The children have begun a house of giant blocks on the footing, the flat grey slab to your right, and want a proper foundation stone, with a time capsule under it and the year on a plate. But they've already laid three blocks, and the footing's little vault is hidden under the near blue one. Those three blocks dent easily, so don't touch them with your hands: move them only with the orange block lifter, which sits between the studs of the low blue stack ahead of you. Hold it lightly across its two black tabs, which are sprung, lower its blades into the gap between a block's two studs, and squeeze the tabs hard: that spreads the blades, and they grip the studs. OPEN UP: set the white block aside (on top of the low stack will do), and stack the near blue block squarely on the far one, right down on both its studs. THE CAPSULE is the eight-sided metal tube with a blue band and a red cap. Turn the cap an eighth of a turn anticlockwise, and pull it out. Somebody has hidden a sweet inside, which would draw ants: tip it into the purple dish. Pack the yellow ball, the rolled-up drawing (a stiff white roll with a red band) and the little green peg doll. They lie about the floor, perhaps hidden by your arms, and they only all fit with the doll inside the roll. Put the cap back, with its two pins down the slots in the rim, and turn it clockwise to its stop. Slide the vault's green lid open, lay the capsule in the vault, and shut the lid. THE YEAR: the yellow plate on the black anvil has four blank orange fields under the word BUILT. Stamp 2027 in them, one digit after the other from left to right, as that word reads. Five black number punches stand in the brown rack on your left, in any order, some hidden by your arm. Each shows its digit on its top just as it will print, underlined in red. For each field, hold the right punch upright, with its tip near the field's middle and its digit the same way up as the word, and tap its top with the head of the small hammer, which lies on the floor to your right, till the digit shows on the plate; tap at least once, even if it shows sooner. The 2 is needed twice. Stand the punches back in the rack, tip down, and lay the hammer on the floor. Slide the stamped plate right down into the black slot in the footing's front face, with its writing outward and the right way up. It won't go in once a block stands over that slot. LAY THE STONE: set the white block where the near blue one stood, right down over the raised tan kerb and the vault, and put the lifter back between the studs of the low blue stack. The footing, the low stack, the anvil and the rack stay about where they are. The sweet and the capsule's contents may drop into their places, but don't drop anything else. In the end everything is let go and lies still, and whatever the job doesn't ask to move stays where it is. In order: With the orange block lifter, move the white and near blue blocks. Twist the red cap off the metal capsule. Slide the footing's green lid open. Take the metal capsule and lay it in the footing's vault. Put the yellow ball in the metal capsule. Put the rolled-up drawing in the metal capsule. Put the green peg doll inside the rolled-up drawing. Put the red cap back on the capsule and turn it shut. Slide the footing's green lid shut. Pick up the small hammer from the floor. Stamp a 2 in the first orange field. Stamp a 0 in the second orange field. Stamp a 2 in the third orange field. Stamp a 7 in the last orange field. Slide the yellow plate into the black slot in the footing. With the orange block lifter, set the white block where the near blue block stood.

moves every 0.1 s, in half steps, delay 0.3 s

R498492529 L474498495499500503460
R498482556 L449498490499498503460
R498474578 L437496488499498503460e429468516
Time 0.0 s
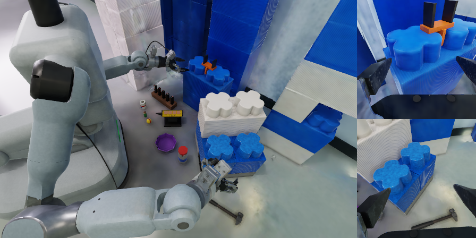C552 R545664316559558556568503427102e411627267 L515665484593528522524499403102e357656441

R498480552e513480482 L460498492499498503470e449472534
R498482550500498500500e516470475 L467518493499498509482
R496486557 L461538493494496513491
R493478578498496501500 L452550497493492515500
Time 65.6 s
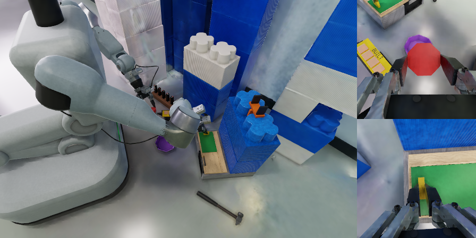C552 R544734403553585504508500400010e501616328 L460699419545572447435486425051e364605512

hold
hold
hold
hold
R499502468
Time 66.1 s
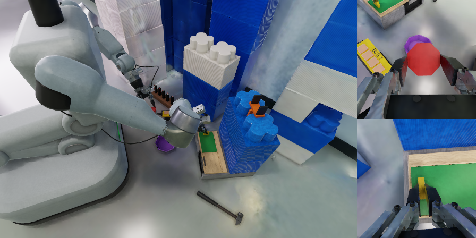C552 R544734403553585504508500400010e500616327 L460699419545572447435486425051e364605512

R502500439
R502500439
R501502440
R502502433e488494434
R502500439e486498441
R501502442
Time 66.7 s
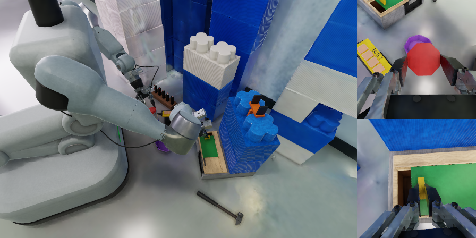C552 R544734394553585504508500400010e500614320 L460699419545572447435486425051e364605512

R501502440
R501500440
R499500464
R500500472
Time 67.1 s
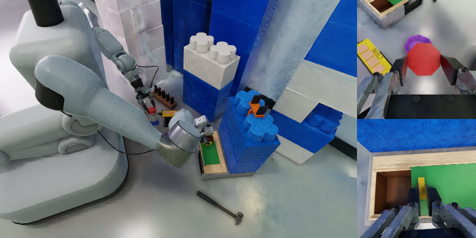C552 R545734382553585504508500400010e498613310 L460699419545572447435486425051e364605512

R500500472
R499500468
R498500473e488500475
R498500484e490502480
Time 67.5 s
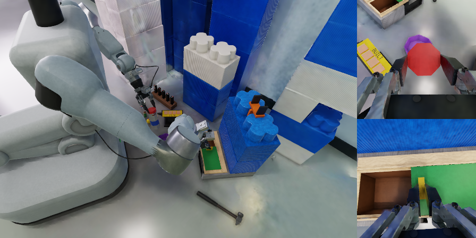C552 R546734375553585504508500400010e497611304 L460699419545572447435486425051e364605512

R498500488
R499500485
R497500482
R497500482
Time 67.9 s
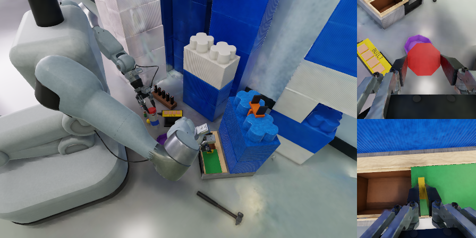C552 R546734371553585504508499400010e496611301 L460699419545572447435486425051e364605512

R498500484
R498500490501500502530
R498500494501500502530
R500500496500500500524
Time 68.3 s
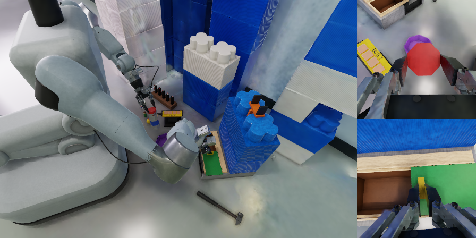C552 R546734368553585504508500400010e495610299 L460699419545572447435486425051e364605512

R500498500500500500507
hold
hold
hold
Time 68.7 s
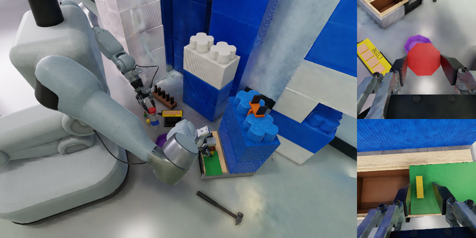C552 R546735367552585504508500400038e495609298 L460699419545572447435486425051e364605512

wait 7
R489460500501500497500
R478418500
R461430517507484495540
R448460533510472492540e478486455
R430490525510468492530e471500458
R426498526512468491511
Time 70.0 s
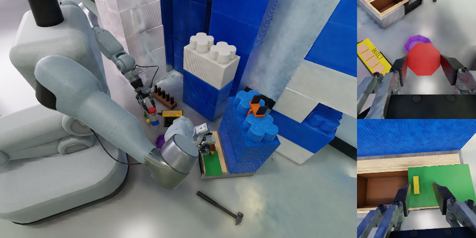C552 R544725367554584505509500400044e494606293 L460699419545572447435486425051e364605512

R426498526512466491500
R426498526510466492500
R429498523509468490500
R428500525511466489500
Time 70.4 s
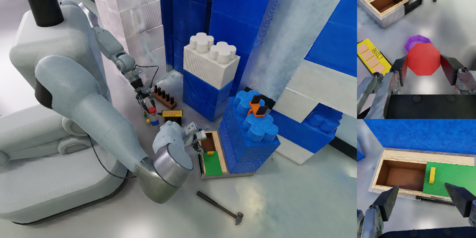C552 R533720373558578524532506405079e490604285 L460699419545572447435486425051e364605512

R427502522510466492500
R430500518510468492500e476506477
R433498521511468489500e477508479
R433500521511468489500
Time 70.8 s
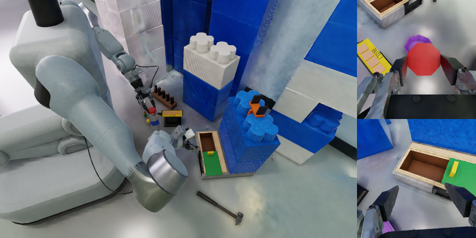C552 R520718379556570544555509417079e487603281 L460699419545572447435486425051e364605512

R433500521509468490500
R434500519509468490500
R435500521509468490500
R435500521509468490500
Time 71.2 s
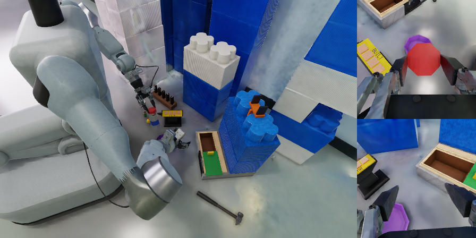C552 R507717385548561563574510433079e483604278 L460699419545572447435486425051e364605512

R433500521509466490500e485514495
R433500521511466489500e485518493
R441498518510470488500
R440498521508468488500
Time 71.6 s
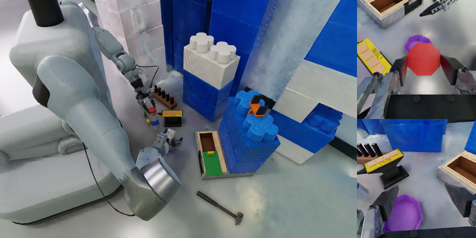C552 R494715390536552577588508454079e483605278 L460699419545572447435486425051e364605512

R435498525509466490500
R436498522511466489500e491520504
R464502512506480493500e486516497
R471502509504486494500
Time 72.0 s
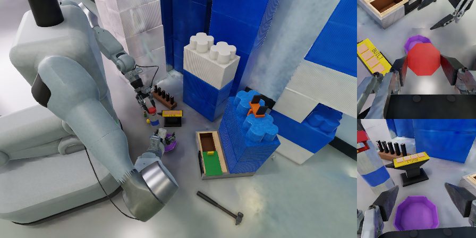C552 R481713395521543588597502476079e481608278 L460699419545572447435486425051e364605512

R463498514505480492500
R457498516506480493500
R475502507503488497500
R481502505504490499500e487512494
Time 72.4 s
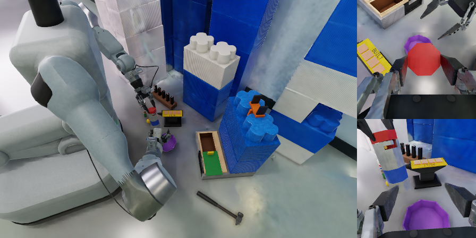C552 R473713399508538592600497492079e480611278 L460699419545572447435486425051e364605512

R477500507503488497500e485512493
R481500505503490497500
R484502504503492497500
R483502506501492497500
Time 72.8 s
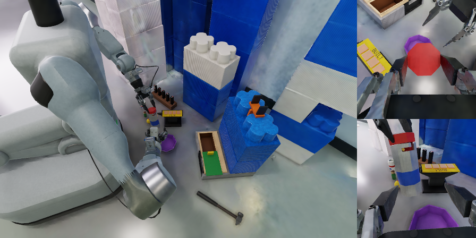C552 R467712401500534594600494502079e480613279 L460699419545572447435486425051e364605512

R481500507501492497500
R481500507503492497500e490510497
R484500504504492499500e488510496
R492502501
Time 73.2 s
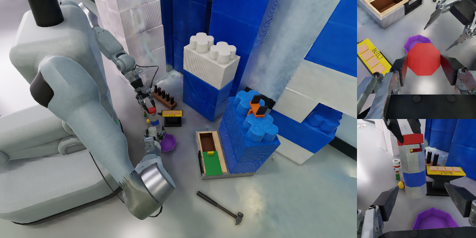C552 R464712402496533594599491507079e479614279 L460699419545572447435486425051e364605512

hold
R496502500
R496502500
hold
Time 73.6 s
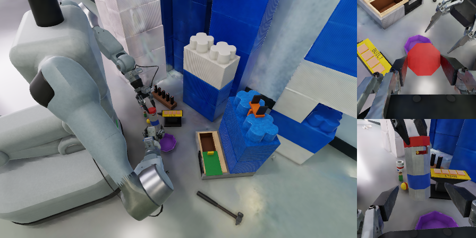C552 R462711403493531595599490511079e478615279 L460699419545572447435486425051e364605512

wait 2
R497506520
R496512540
R499508530
R503510525e490522508
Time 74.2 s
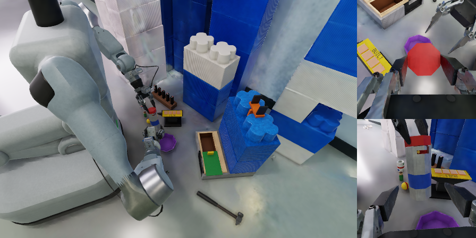C552 R462712404492531595599490511079e478616280 L460699419545572447435486425051e364605512

R503514525500504500500e486526508
R499510530
R498508516
R502506512
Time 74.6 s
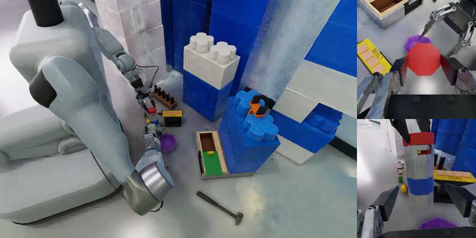C552 R461714410492531595599490511079e478620283 L460699419545572447435486425051e364605512

R503506514
R502506516
R501506515e488516502
R502506512e485516499
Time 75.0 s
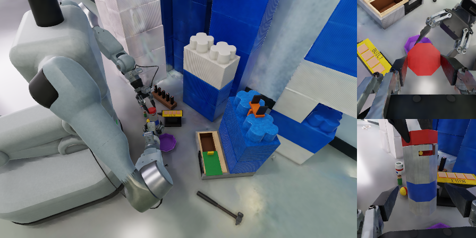C552 R461715414493530595599490511079e477623285 L460699419545572447435486425051e364605512

R501506513
R502506512502500499500
R500504506502500499460
R502502499499500498460
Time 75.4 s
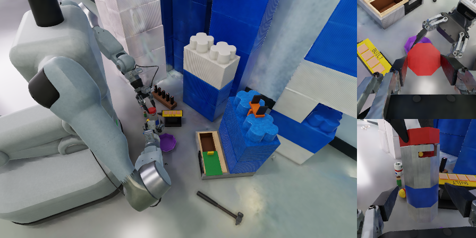C552 R461716417493530595599490510079e476625286 L460699419545572447435486425051e364605512

R502500499499500498460
R502500499500502500460
R502500499500502500460
R502500499500500500460
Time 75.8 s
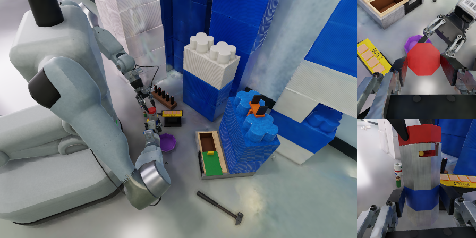C552 R460716418493530595599490511052e475626287 L460699419545572447435486425051e364605512

hold
hold
hold
hold
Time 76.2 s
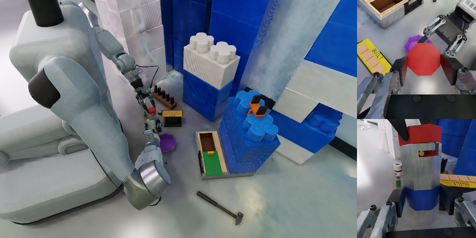C552 R460716418493530595599490510052e475626287 L460699419545572447435486425051e364605512

L500500500498486505490
L501500502495470510490
L499500498495466510490
L499500498495468510490
L499500498495468510490
L499500498495466510490
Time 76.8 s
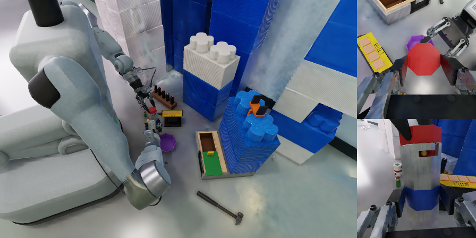C552 R461716418493530595599490511052e475626287 L460699420549573452447482417051e363606511

L499500498495466510490
L499500498495466510490
L499500498495466510490
L499500498495468510490
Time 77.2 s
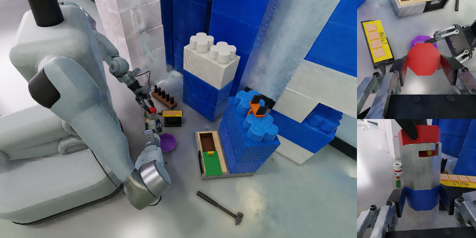C552 R461716418493530595599490511052e475626287 L460699420554576463471476408051e360610509

L499498498495468510490
L499498498494466511490
L498488501497480508490
L495478504
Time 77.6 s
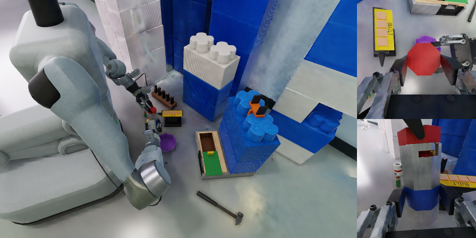C552 R461716418493530595599490511052e475626287 L460699420556579474497471404051e359617505

L495468508
L494464511
L494458513
L493452515
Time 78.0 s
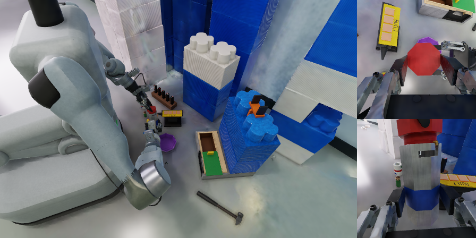C552 R461717418493530595599490511052e475626287 L460696421555581479510469405051e358620502

L497468510
L499490503e491494499
L496504501e492502495
L497504499
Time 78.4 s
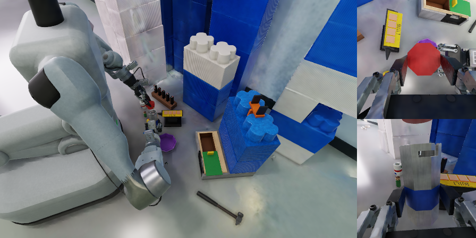C552 R461717418493530595599490511052e475626287 L459688424555581479510469405051e357614506

hold
hold
hold
hold
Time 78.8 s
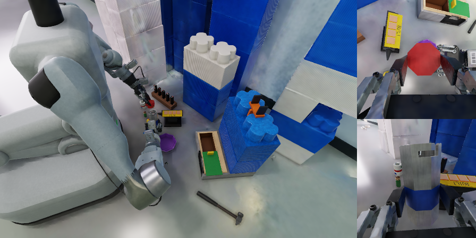C552 R461717418493530595599490511052e475626287 L459687424555581479509469405051e356613506

R506502498497494493490 L498516529505500502490
R513504495495488487490 L498530556510500505490
R519502495494484483490 L499538571515498505490
R516502496496490489490 L502522544510498503490
R513500495496490489490 L502528538508500503490
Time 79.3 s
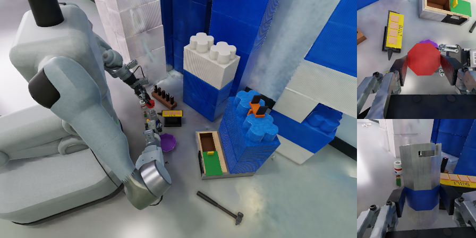C552 R461717418491531595598487514052e476626287 L459689427554582481509471405051e356612506

R510504494492484486490 L501542547508500505490
R521502494492484484490 L500554562513498506490
R516498498496490491490e500494496 L500532539508498503490
R511500496496490491490e498496494 L499536530505500502490
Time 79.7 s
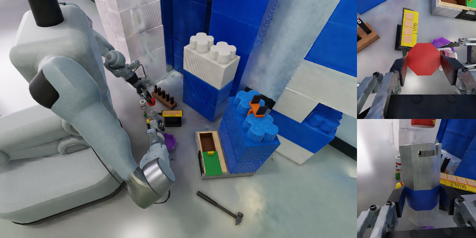C552 R463718417486536592595478523052e479623287 L459695436552584487511478403051e357609508

R512506493494486485490 L499548537508500503490
R521504492494484483490 L498562552510498505490
R516500498496490491490 L499538530505500502490
R515502494496490489490 L499540530506500504490
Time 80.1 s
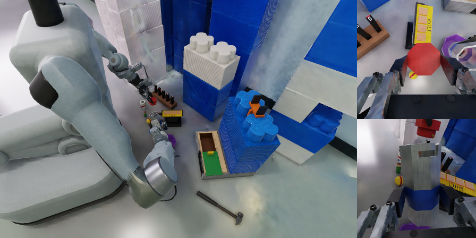C552 R466719416480541589590471533052e480621287 L459703444550586492512484402051e357609508

R514506491494486485490 L500552534508498503490
R521502494494484483490 L498564546508498503490
R514502497496490489490 L495542527
R514502497496490489490 L498542529505498502490
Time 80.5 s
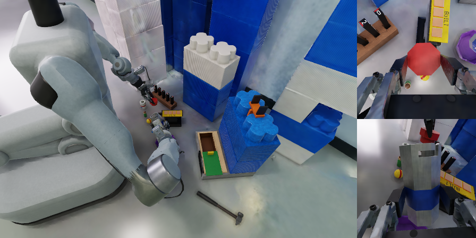C552 R469719415477546585583465542052e483619288 L459712452548587497512490401051e357611507

R512504493495486487490 L502554527505500502490
R520502497494484483490 L499568537508500503490
R515500499496490489490 L498544529506498504490
R512500498496490491490 L499544524503498503490
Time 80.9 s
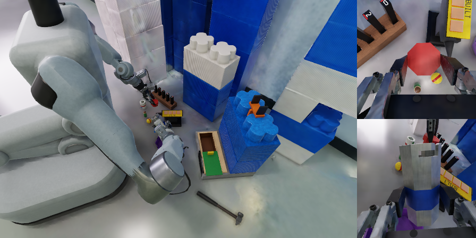C552 R471720413474552581576459551052e485617288 L459722458547588500513493401051e358615506

R510504494493486488490 L501556530505500502490
R519504495494484483490 L495570538508498503490
R513498499496490489490 L497544525
R514502497495486487490 L499540513
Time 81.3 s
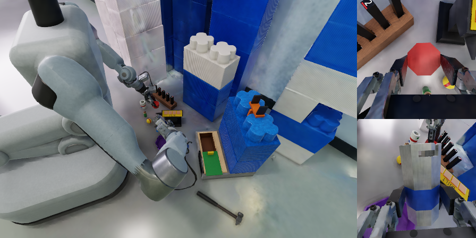C552 R474721412471557577567455559052e487615290 L459732463546589504513497401051e359619503

R518506491492478479490e509492507 L502548510503500501490
R529504493490476474490e512490510 L497556510
R535502495490476474490 L498552505
R529500497491476476490 L500530504e498518484
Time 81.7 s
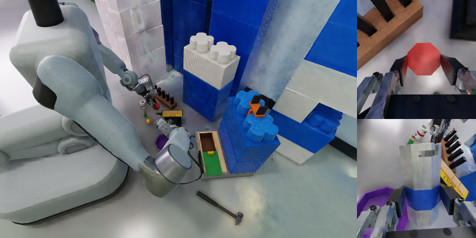C552 R477722411470564571554451568052e490613292 L459742467545589507514500401051e361624501

R529502493491476476490 L499512503e494508490
R526504490491476476490
R527504492490474474490
R528504494488474475490
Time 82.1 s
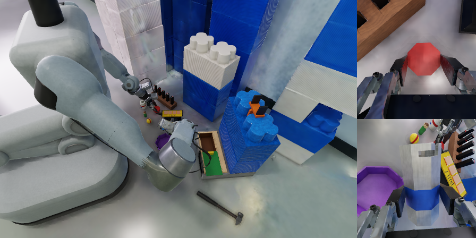C552 R483723409471574560532448579052e493610295 L459750468544590507514501401051e362628498

R528504494489476476490
R529504493491476476490e510494515
R528506489490476474490e509494514
R516500498494486485490
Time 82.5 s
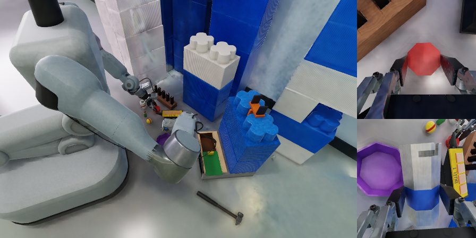C552 R488725407475584549507451587052e496607298 L459750468544590508514501401051e362628497

R513498499496488489490
R517504494494484485490
R517504494494484483490
R509500496496492491490
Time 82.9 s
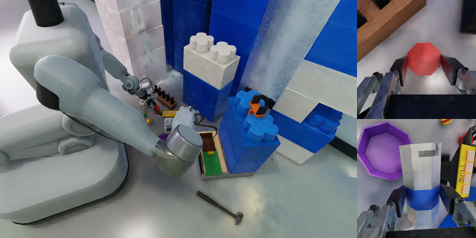C552 R493725406481589541488457589052e498606301 L459750468544590507514501401051e362628497

R509500496495492493490
R515502494494488490490
R518502495494488485490
R515502494495488487490
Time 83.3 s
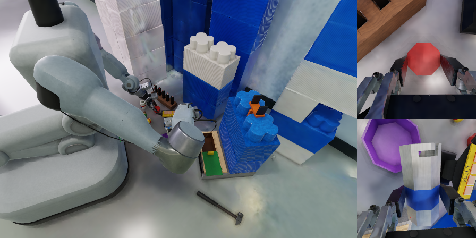C552 R495726404486592536476461589052e500605303 L459750468544590507514501401051e362628497

R506502498497494493490
hold
hold
hold
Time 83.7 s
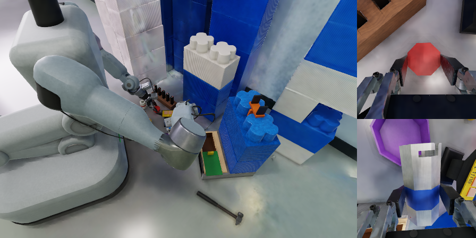C552 R498727404491594532466467588052e501604305 L459750468544590507514501401051e362628497

hold
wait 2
R501512502505500485490 L500500500500500500522
R501526504510500470490 L500500500500500500522
R483532500513498472490 L500500500500500500520
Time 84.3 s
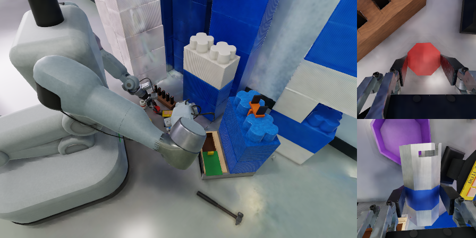C552 R498727404491594532466467588052e501604305 L459750468544590507514501401051e362628497

R478530500513498472490 L500498500500500500507
R484520498510500477490 L499468498
R483516496506500483490 L499438498500502500500
R492512495505500485490 L503430497
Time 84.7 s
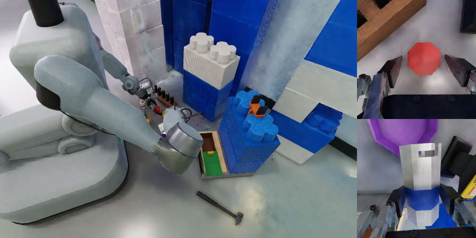C552 R500731405511591539459468586052e499607304 L459750468544590508514501401071e361628498

R490510497506500483490e484524491 L496450484499514498500
R489508498507500480490 L486468473498526501500
R485506495508500482490 L476486471499532503500
R487506494507500480490 L477494468500536500500
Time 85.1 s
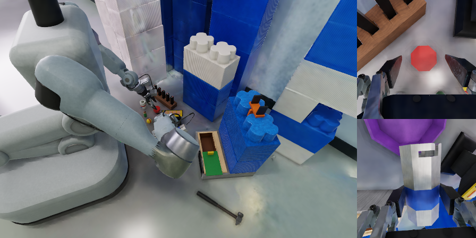C552 R499733405525586544454470584052e496612303 L458740468544590507512502401072e360623501

R489506494507500480490 L472500466500536500500
R485506495506500483490 L471502468501536502500
R492506495503500490490 L473502468501536502500
R494506496e484514487 L475500469500536500500
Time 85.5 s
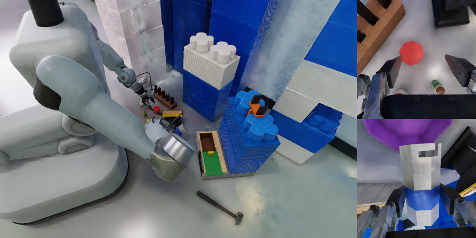C552 R498733405538578550450472582052e493616302 L454738461544590496488501401072e360617505

Re483512483 L475500469498536501500
L475500469499534503500
L477500474501532502500
L481500477500528500500
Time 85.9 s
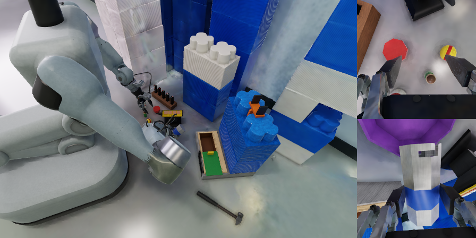C552 R496734404542575551448474581052e491620301 L448738454540590484462501408072e361613508

L485500484500522500500
L493500492500510500500
Re488508490 L493500494500508500500
Re488510490 L491500493500512500500
